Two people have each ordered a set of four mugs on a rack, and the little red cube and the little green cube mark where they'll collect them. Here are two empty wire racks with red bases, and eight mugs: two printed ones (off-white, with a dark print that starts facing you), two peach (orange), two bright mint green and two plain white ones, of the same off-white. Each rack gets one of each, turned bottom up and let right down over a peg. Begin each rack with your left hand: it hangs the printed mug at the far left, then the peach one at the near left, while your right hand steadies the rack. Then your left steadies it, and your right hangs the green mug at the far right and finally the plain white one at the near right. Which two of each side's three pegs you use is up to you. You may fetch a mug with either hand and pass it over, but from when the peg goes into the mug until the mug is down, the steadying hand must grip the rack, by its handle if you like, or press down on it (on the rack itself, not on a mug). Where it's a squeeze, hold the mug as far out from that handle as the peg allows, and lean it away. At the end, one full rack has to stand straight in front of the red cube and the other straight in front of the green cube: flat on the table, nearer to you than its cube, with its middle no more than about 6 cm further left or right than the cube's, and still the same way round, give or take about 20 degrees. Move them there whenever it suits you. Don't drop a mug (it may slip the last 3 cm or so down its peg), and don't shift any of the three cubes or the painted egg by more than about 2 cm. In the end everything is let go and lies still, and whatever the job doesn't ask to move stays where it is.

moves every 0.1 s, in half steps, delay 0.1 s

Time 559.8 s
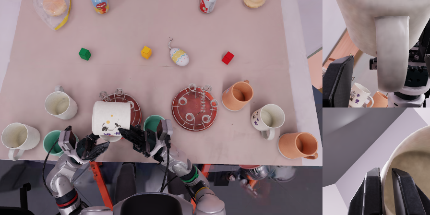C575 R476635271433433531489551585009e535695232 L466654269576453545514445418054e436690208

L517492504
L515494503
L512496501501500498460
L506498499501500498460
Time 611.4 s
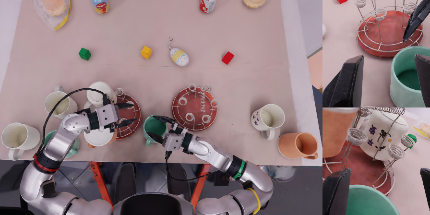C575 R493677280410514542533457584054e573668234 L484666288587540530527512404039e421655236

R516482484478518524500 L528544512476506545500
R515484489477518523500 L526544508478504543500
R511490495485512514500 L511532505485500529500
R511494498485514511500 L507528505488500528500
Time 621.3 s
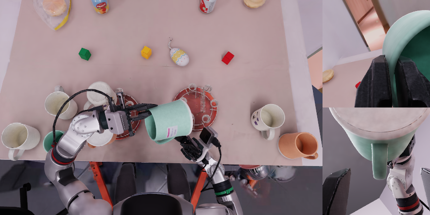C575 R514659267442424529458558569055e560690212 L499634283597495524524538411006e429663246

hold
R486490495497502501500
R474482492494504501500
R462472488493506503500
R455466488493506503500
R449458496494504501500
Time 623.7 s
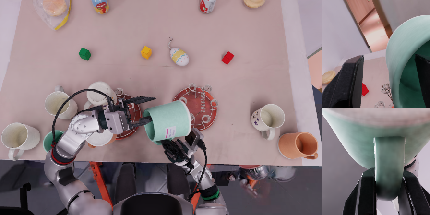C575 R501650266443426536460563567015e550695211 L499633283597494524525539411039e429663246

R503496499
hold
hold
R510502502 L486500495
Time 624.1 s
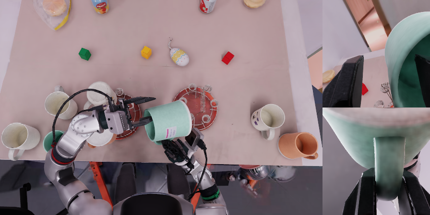C575 R501650266444425535460562568015e550695211 L499633283597495524524539411039e429663245

R518504505 L473498493
R526508508 L459492489
R528512512 L454488485
R511512512506498487490 L449496493496500502467
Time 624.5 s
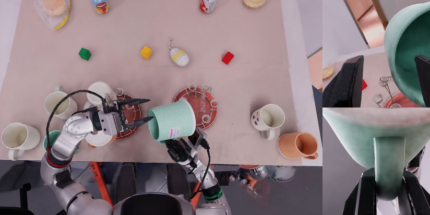C575 R503650267444425534460561568015e552694211 L496634282597496524524538411039e427663243

R491512516514498473490 L443504502489500505467
R477512518519498462490e514494544 L441512505483498507481
R477518523519502459490e511492544 L442514506481498506500
R479520530517504458490 L446518504481498506500
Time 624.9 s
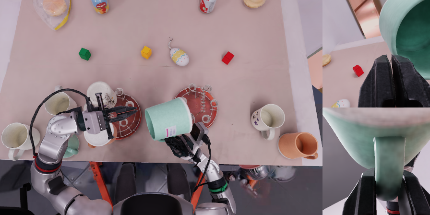C575 R502651269432431525467559574015e556692217 L485636282597503525523533408003e422661237

R480522535518504457490 L449520503481496506500
R483520542517504458490 L454526507481494506500
R487520547515506457490 L460528509482494505500
R491518552515506457490 L471536517484492506500
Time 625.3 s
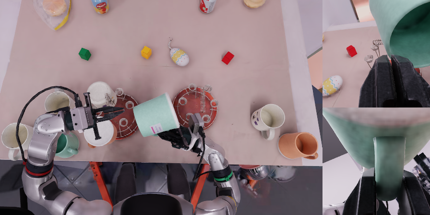C575 R498653273416448517481556581015e559689227 L476641283596510526524522405003e420659233

R491516555515506457490 L478544521486488510500
R491510559514506459490 L484554523486488513500
R489510561511504459490 L486556524485486514500
R490508564510502458490 L483552525485486514500
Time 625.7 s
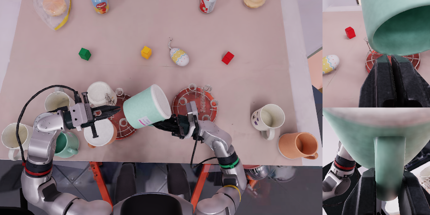C575 R494655280405470511495550587015e561681238 L473649286594518530528514405003e419660232

R491506562507500459490 L482550522485488514500
R490504566505500457490 L478546521485490514500
R490504571504500459490 L476540520485490514500
R489508582505506457490 L476532517487490515500
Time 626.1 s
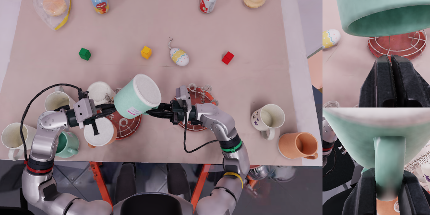C575 R491656288400493506502545589015e560671249 L471657289590527533532509406003e419660232

R487510589505510457490 L474528516485490514500
R484516586505510457490 L473528515485492514500
R484518579504512459490 L473532515484492513500
R496512558504512473490 L479522510489492509500
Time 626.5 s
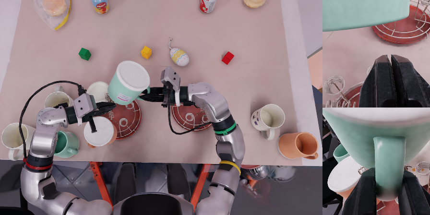C575 R486658300402520505513539591015e552657260 L467663292586537534536503407003e420658233

R501510547506510477490 L490528508494494505500
R499502540509508477490 L497530505
R493496539512506476490 L500532507501498503500
R500492532509508487490 L499518504
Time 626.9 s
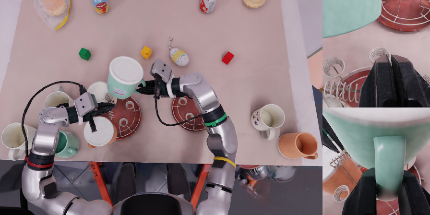C575 R483663307409541507522533592015e544649263 L465670293583543534539498408003e420658234

R505492528507508490490 L501514506
R504488522508506491490 L501516503
R502484521508504491490 L502516504
R502484521508506491490 L501514503
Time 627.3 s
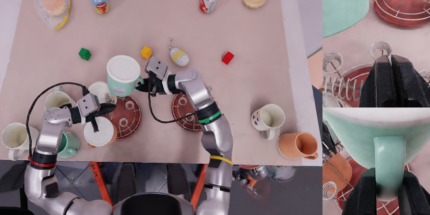C575 R482665309413548509525530592015e539646264 L466673294583544534539498408003e420660234

R502484521508506491490 L502512504
R504484519510506492490 L501516503
R504486519510506492490 L499522502
R504482519508504496490 L497522501
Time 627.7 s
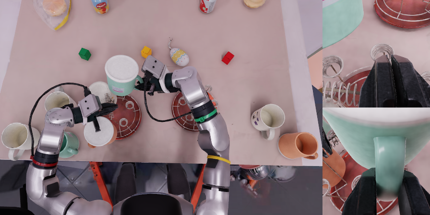C575 R482666310417555510528525593015e536644264 L467674294584542535538501407003e421661234

R503480517507504500490 L496520499493496503500
R506478516506506502490 L496520499493496503500
R507478515505506503490 L494520498493496503500
R507478515505506503490 L494520498493496503500
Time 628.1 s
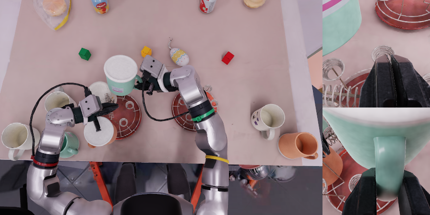C575 R481667311418557510528524593015e534643264 L467674294584541535538503407003e421662234

R505478513507506505490 L494520498493498503500
R502482508505504503490 L495520497492498502500
R501486506 L494520498492496502500
R501492503 L495518497492496502500
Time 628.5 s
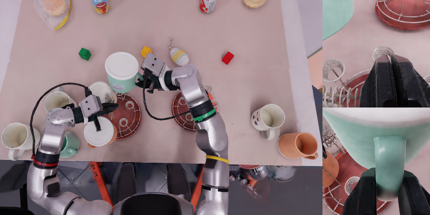C575 R482665312418556513530522593015e535642264 L467674295584541536537504407003e421662234

R500496500 L494518498492496502500
L494518498491496503500
L492518497491496503500
L492520497492496502500
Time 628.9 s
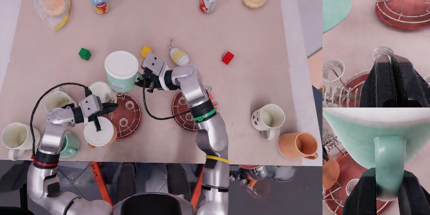C575 R482664312418555513530522593015e535642264 L467674295584541535537503407003e421662234

L492518497492496502500
L492518497492496502500
L492518497492496502500
L492518497492496502500
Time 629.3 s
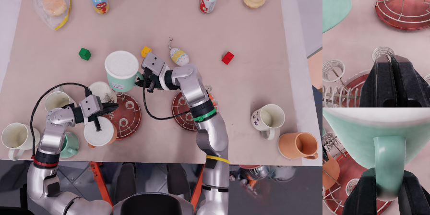C575 R482664312418555513530522593015e535642264 L467674295584541536537504407003e421662234

R502506501 L492518497492496502500
R502512501 L492518497492496502500
R499516502 L492518497492496502500
R497514501500502500490 L492518497492496502500
R497512501 L492518497492496502500
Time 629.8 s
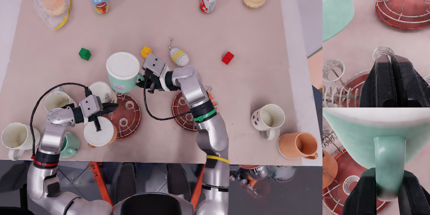C575 R483666313418556514531523592015e535644264 L467674295584541536537504407003e421662234

R497514498 L492518497492496502500
R498514499499500502490 L492518497492496502500
R497514501 L492518497492496502500
R497512501499502502490 L492518497492496502500
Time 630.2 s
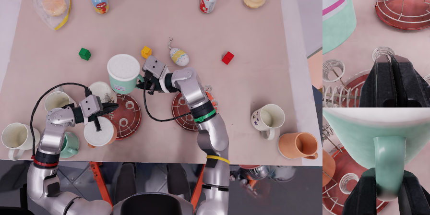C575 R483669312418556514532524592015e536646264 L467674295584541536537504407003e421662234

R497510501 L492518497492496502500
R497512498 L492518497492496502500
R496512499 L492518497492496502500
R496512499 L492518497492496502500
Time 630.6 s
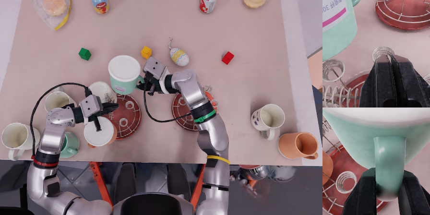C575 R483672313418556514533525591015e537647265 L467674295584541536537504407003e421662234

R496512499501500503490 L492518497492496502500
R492514497 L492518497492496502500
R492512497 L492518497492496502500
R492510497 L492518497492496502500
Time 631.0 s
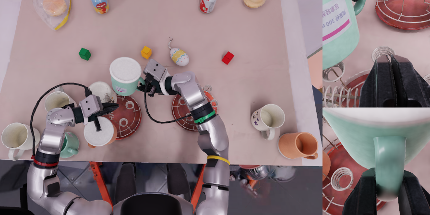C575 R483675313418556515534526590015e537649264 L467674295584541536537504407003e421662234

R491510496 L492518497492496502500
R489512495 L492518497492496502500
R489512495 L492518497492496502500
R487512494 L492518497492496502500
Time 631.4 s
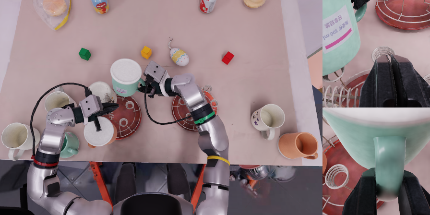C575 R483678312418556515534526590015e538651264 L467674295584541536537504407003e421662234

R487508494503496499490 L492518497492496502500
R487510494505496496490 L492518497492496502500
R488512492508498491490 L492518497492496502500
R488516492510498490490 L492518497492496502500
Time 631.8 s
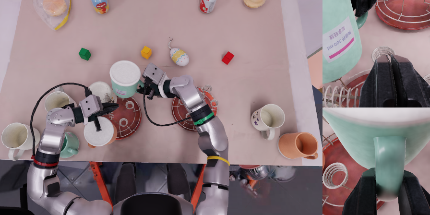C575 R482680312419556515534524591015e538653264 L467674295584541536537504407003e421662234

R490516490511498488490 L492518497492496502500
R492516494511498488490 L492518497492496502500
R495512494510498490490 L492518497492496502500
R495514497508498491490 L492518497492496502500
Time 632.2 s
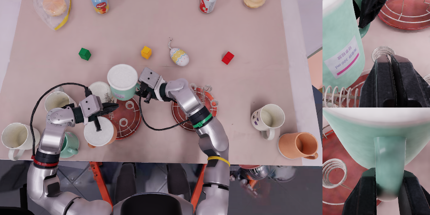C575 R481683310422560518535517592015e539654264 L467674295584541536537504407003e421662234

R497516498507498493490 L492518497492496502500
R498518499507498493490 L492518497492496502500
R496518499507498493490 L492518497492496502500
R496516499509498494490 L492518497492496502500
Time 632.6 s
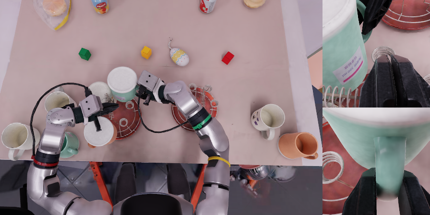C575 R481685310425563519535514593015e539655264 L467674295584541536537504407003e421662234

R494516501509498494490 L492518497492496502500
R494516498508498496490 L492518497492496502500
R496514502507498497490 L492518497492496502500
R494516501507498497490 L492518497492496502500
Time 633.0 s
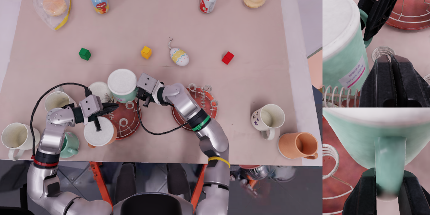C575 R481689310427565521536510593015e540657263 L467674295584541536537504407003e421662234

R496516502508498498490 L492518497492496502500
R496516502507498500490 L492518497492496502500
R494514501507498500490 L492518497492496502500
R495512504507498500490 L492518497492496502500
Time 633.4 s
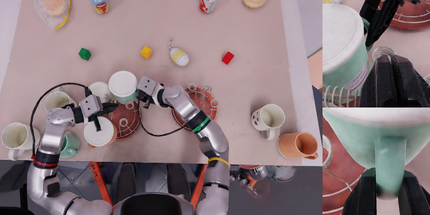C575 R481692310427565522535508593015e540659263 L467674295584541536537504407003e421662234

R495514504507498497490 L492518497492496502500
R493514503507498497490 L492518497492496502500
R495516504506498499490 L492518497492496502500
R496518502 L492518497492496502500
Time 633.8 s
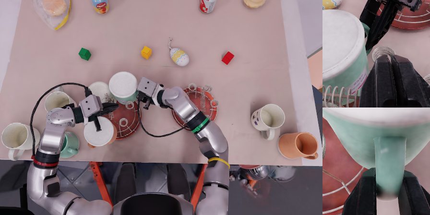C575 R481694310427565523535506593015e540660262 L467674295584541536537504407003e421662234

R495516504506498499490 L492518497492496502500
R496516502507498497490 L492518497492496502500
R494516501 L492518497492496502500
R494518501 L492518497492496502500
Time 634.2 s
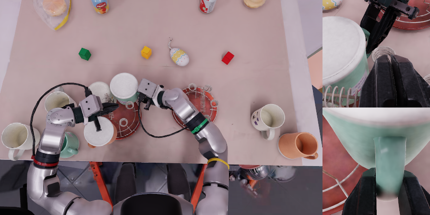C575 R481697310428565524535505593015e540662262 L467674295584541536537504407003e421662234

R493516503 L492518497492496502500
R496518502 L492518497492496502500
R497522501501500496490 L492518497492496502500
R499522497 L492518497492496502500
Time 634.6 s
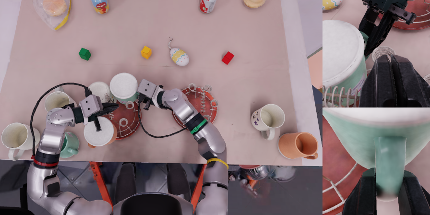C575 R480698311427563525535503594015e539663262 L467674295584541536537504407003e421662234

R501520496499500494490 L492518497492496502500
R500500500500500500490 L492518497492496502500
L492520497492496502500
L492518497492496502500
L492518497491496503500
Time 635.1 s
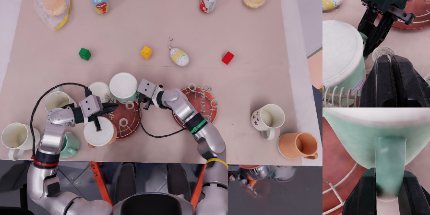C575 R480698311427563525535503594015e539663262 L467674295584541536537504407003e421662234

R500502500501500498518 L492518497491496503500
R500502500501500498518 L492518497491496503500
R500504500501500498514 L492518497492496502500
R501506498 L492518497492496502500
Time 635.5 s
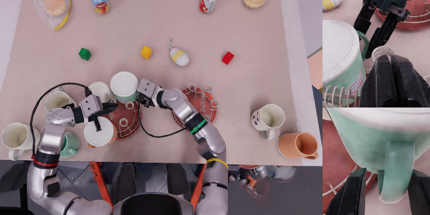C575 R480698312426562526535503594031e539663262 L467674295584541536538503407003e421662234

R501506498 L492518497492496502500
R501506498 L492518497492496502500
R501506498 L492518497492496502500
R501504498 L492518497492496502500
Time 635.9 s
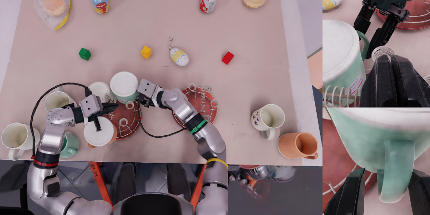C575 R480698312426563526535502594032e539663262 L467674295584541536538503407003e421662234

L492518497492496502500
R507484493 L492518497492496502500
R515464489 L492518497492496502500
R527442485504498505500 L494508498494498501500
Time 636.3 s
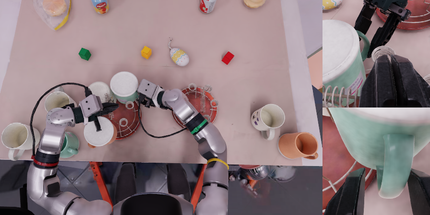C575 R481698311427563526535502594032e540663262 L467674295584541536538503407003e421662234

R532428486506494509500 L493496500499500502500
R530426484508492510500 L493488503
R527432482518484513500 L489478502
R526430487527478517500 L486468500
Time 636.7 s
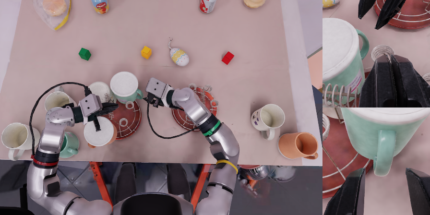C575 R488687309425561527533498594032e549660260 L467674295584542535538502407003e421661234

R526434484535474517500 L478464500502496501500
R524440483539472515500 L476462500
R525440478540470513500 L465474505501492503500
R526438477542470512500 L457486509499488504500
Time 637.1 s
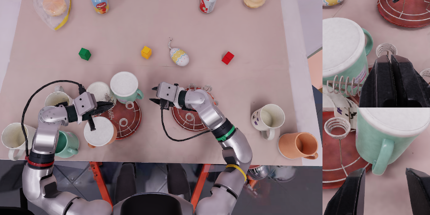C575 R494678306417549525520483597032e558659256 L463670294582544536539502408003e420658234

R527436475542472512523 L449498513500486507500
R527436472541474514523 L448504515499484509500
R528434471543476515512 L447508517496484509537
R531434470544478514500 L448514515496484509537
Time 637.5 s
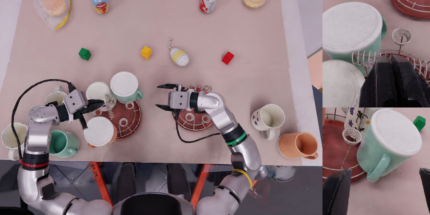C575 R498669302410538521506462592054e563659252 L455670296577548541546501411010e419656233

R533432470547480513500 L449518513494486508522
R533432470547482513500 L449518513496486509500
R537436467545482512500 L449520511493486510500
R537438467546484510500 L451516507495486511500
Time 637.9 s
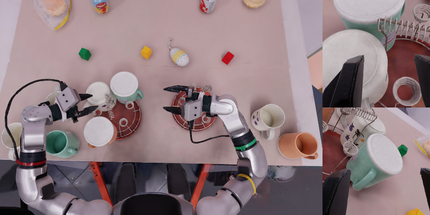C575 R504659296405526518499439579055e568660247 L447675299571554545553499415039e419656233

R540442464546486510500 L451514505495486511500
R541444462546486510500 L450510502495486511500
R540450457546484510500 L451508497495486511500
R539452454546484510500 L452506496496488512500
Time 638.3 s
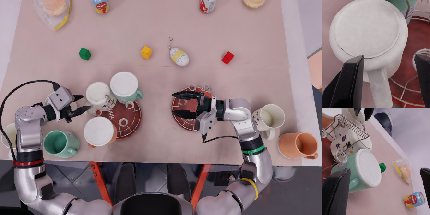C575 R510650289402517514495420560055e570660244 L439678299564560547560498420039e419655233

R540458450545484509500 L453504494494488513500
R538462449545484509500 L451506493494486513500
R538468446546486510500 L450504492494486513500
R539472447546486510500 L451502490494486513500
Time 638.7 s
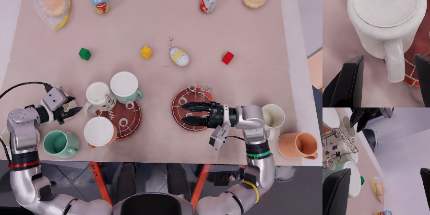C575 R515644281401509507494407536055e572661241 L432680298557566549566500424039e418653232

R539476447546488510500 L450504487492486512500
R538478449544488511500 L453500487493486510500
R526486467529492508500 L467496492497490508500
R524490473526494508500 L470496491497492508500
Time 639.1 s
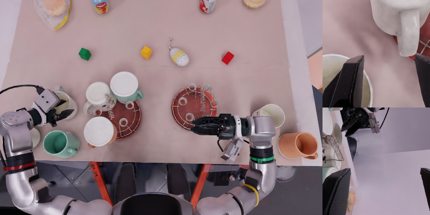C575 R521641271400504501496401509055e573663238 L425681296549572549571500429039e418651231

R524494475525498510500 L470498491495492507500
R525494474525498510500e510494482 L468498490495490507500
R518494481518498505500e509490487 L476496493498492506500
R516496487515498506500 L477494494498494506500
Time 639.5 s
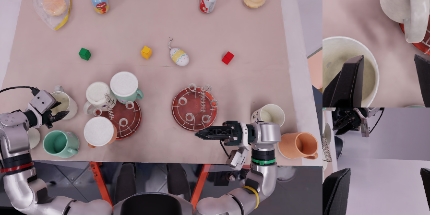C575 R524640267400500499500400493055e574664236 L421682295545575549574500432039e418650230

R515500489512500508500 L480496494498494506500
R517502490513502506500 L480496494498494506500
R515498489513502506500 L480494494499494504500
R515496489513500506500 L480496494499494504500
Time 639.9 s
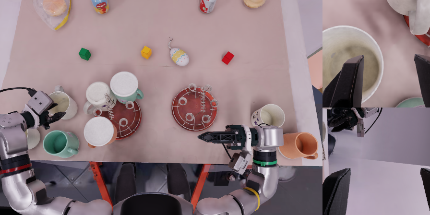C575 R526640265400498498502401484055e575664235 L418682294542576549575501434039e418650230

R515498489513500506500 L479496492498494503500
R513498492508500506500 L483496496498496503500
R508500498 L488496496e499486497
R506500502 L493496500e499486494
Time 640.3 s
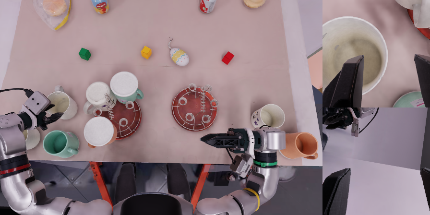C575 R528640263400496497505403477055e575664235 L416682293540578549577501436039e418649230

R506500502 L496496499
R506500502 L496496499
R503500502 L494494498
L496494499
